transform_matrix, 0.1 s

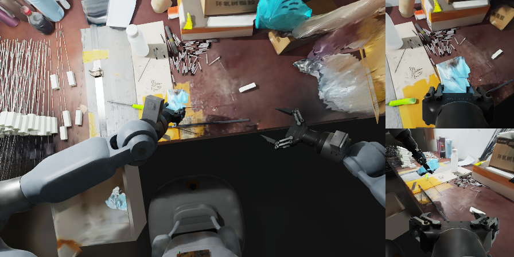R 400 -299 853, 51 66 -56, 79 -61 0, 103. L 499 -2 834, 41 -33 -85, -44 -89 14, 46. Camera 334 -26 1646, 9 -2 -100, -13 -99 1
right matrix: 0.337 0.791 0.510 0.400 0.441 -0.612 0.657 -0.299 0.832 0.004 -0.556 0.853; gripper: 0.103
left matrix: 0.799 -0.442 0.409 0.499 -0.319 -0.887 -0.335 -0.002 0.510 0.137 -0.849 0.834; gripper: 0.046

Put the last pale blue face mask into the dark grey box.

right matrix: 0.336 0.792 0.510 0.399 0.440 -0.611 0.658 -0.299 0.832 0.003 -0.554 0.853
left matrix: 0.784 -0.467 0.409 0.476 -0.301 -0.862 -0.407 0.063 0.542 0.196 -0.817 0.835; gripper: 0.040
